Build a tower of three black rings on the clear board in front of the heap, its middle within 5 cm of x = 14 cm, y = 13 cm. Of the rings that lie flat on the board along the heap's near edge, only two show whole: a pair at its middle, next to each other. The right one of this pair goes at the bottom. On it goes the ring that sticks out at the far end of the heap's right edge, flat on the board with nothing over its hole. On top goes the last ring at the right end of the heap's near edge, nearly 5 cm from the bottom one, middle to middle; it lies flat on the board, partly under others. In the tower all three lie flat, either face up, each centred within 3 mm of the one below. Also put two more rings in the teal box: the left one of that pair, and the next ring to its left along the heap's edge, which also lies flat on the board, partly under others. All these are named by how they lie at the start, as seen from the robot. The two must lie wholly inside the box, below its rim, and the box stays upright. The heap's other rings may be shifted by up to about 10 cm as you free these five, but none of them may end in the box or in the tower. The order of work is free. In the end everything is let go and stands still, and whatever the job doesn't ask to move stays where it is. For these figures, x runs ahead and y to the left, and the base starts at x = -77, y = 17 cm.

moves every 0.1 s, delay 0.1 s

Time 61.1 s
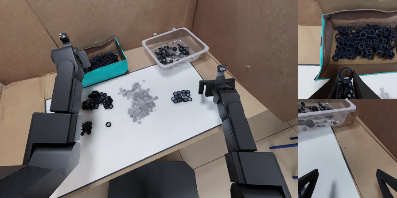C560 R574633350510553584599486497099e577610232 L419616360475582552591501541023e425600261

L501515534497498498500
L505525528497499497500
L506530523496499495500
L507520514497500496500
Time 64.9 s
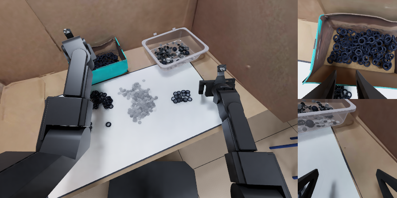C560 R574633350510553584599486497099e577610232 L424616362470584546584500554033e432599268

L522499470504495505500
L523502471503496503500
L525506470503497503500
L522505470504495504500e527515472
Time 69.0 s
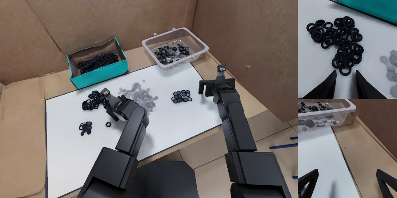C560 R574633350510553584599486497099e577610232 L451647323440567545560500580033e459612236

L492502505e490500507
L492501505e489500508
L489497508502500503500
L491497509
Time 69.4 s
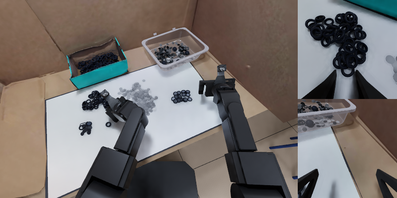C560 R574633350510553584599486497099e577610232 L450650323440567544559500581033e458612236

L493497508
L494497508
L495498506
L495499505
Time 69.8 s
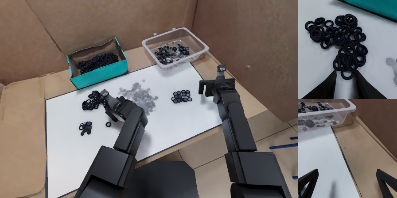C560 R574633350510553584599486497099e577610232 L450650323440567544559500581033e457612237

L495499505e492499506
L495499504e492499506
L494499505
L494499504
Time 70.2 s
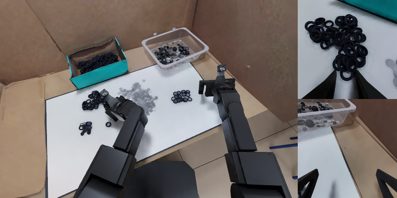C560 R574633350510553584599486497099e577610232 L450650324440567544558499581033e457612238

L494499503
L495499503
L496499503
L498499502
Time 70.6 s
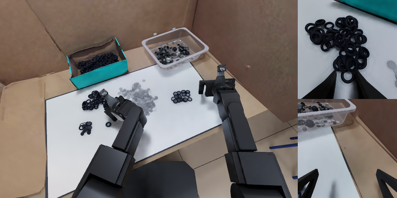C560 R574633350510553584599486497099e577610232 L449650324439566544559500581033e456612238

L499499502
hold
hold
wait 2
L500500501500500500486
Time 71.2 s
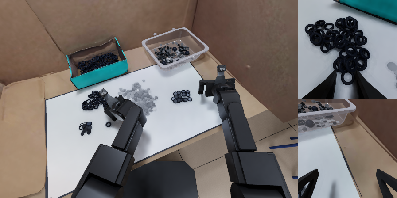C560 R574633350510553584599486497099e577610232 L448650324439566544559500581033e456612238

L501500501500500500486
L506499497500500500492
L511498492
L515497489
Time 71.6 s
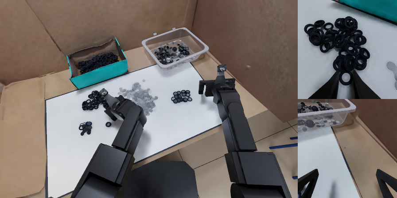C560 R574633350510553584599486497099e577610232 L449650324439566544559500581023e456612238

L517496489
L516498490500500498506
L512487493
L506473496
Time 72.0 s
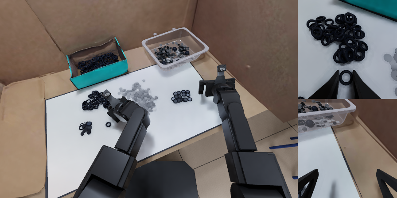C560 R574633350510553584599486497099e577610232 L452648322439567543559501581023e457612238

L504478501503502500500
L498490502503501502500e500501496
Le505501496
L501499497
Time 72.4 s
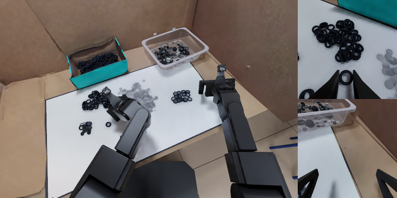C560 R574633350510553584599486497099e577610232 L453643322440566545560501580023e455612238

L501499497
L501499498
L502499498
L501499498
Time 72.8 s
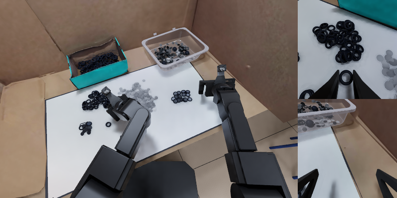C560 R574633350510553584599486497099e577610232 L453642322439566545560500580023e455612238

hold
L500501498
L500501498
hold
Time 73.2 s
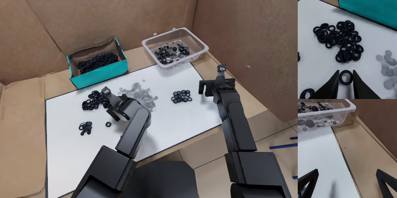C560 R574633350510553584599486497099e577610232 L453642321439566545559500581023e455612237

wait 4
L497500493500506500500
L493499485500513500500
L486498479500515501500
L483497479501516502500
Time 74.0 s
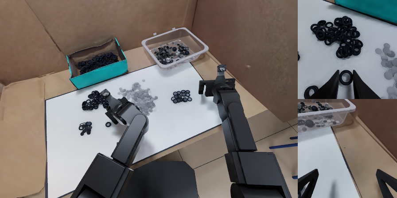C560 R574633350510553584599486497099e577610232 L453642317446568550567500574023e451613231

L490495484502516501500e464497468
L492497482501516500500e465494468
L492502481500515500500
L491502484500513501500
